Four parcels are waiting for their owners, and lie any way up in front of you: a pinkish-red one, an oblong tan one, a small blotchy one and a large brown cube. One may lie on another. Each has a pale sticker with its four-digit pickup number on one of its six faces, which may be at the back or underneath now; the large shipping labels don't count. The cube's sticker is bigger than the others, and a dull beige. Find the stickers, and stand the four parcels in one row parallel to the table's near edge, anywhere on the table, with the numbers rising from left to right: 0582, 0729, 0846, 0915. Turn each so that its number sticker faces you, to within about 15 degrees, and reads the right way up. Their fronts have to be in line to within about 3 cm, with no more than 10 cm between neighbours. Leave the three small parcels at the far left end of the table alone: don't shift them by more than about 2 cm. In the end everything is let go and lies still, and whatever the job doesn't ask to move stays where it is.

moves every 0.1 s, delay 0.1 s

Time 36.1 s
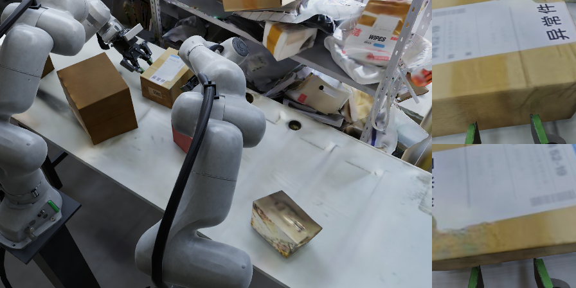C553 R473804547447579530554503584051e501703420 L437803569567559456447497415051e381698498

R497513508502500499500 L495460506
R495513512 L494462505
R494510512 L494471504
R491505511 L491477506
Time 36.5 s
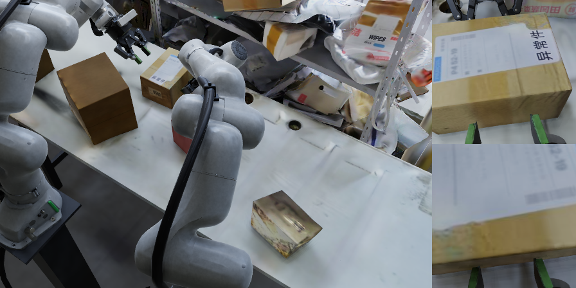C553 R472808550448579532553501584051e500707422 L434789572567559456447497415051e378693497

R488502510 L489479509
R481500512 L489483509
R479502514 L492486507
R478502516 L495490505
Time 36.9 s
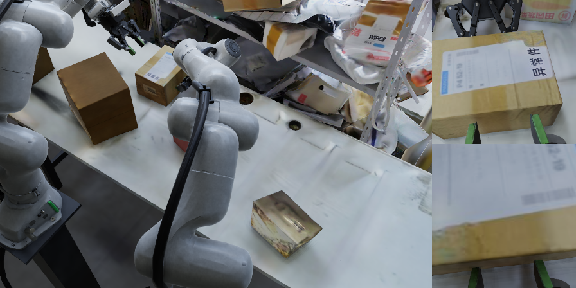C553 R466808554448579532554501584051e497712424 L429782574567559456447497415051e375691497

R478502516 L496491505
R478501516 L495490505
R478501515 L495490505
R487501510 L498494504
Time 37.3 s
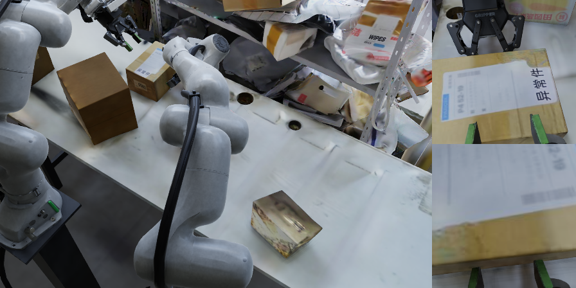C553 R457808560448579532554501584051e491720426 L426779576567559456447497415051e374691497

R489502509 L498495503
R490501508 L499495503
R487501509 L498494504
R489501507 L499494503
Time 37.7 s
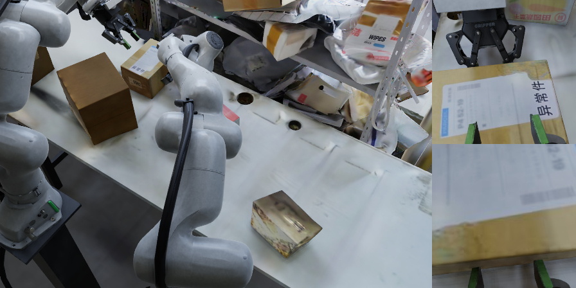C553 R452809564448579532554501584051e488727427 L425777577567559456447497415051e373692497

R492501505 L500496502
R494500504 L500497502
R493501505 L499496503
R492501505 L499496503
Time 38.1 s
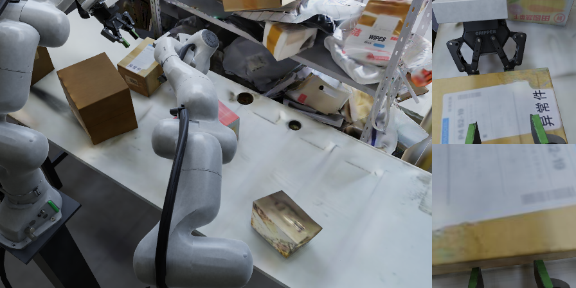C553 R449809566448579532554501584051e485735427 L424776578567559456447497415051e373692497

R492501505e491529498 L500496502
R494501503e492522498 L501497502
R497500501e496508499 L501498502
L501498501
